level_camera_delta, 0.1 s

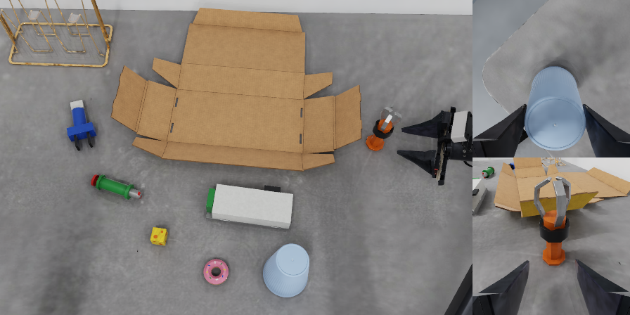R 359 806 450, -86 40 31, 35 1 94, 52. L -532 741 198, -13 99 10, 66 1 75, 63. Camera 853, 1 89 45, 100 -1 0

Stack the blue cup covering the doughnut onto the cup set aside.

R486506507501500500499 L501501500499499500517
